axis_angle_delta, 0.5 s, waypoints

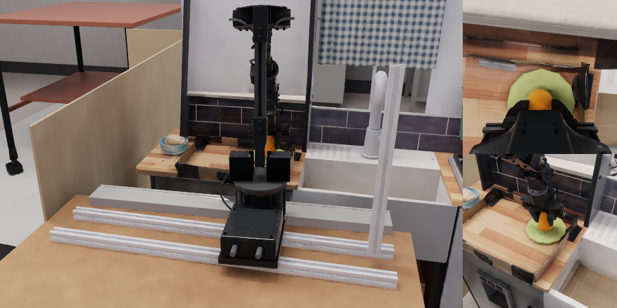R 331 23 38, 23 -1 -97, 6 -100 2, 28. Camera -806 -104 483, 91 18 -38, 19 -98 0

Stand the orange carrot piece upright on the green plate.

position: 0.1 -0.2 -1.1; rotation: 0.15 0.90 -0.41 0.9; gripper: 1.4
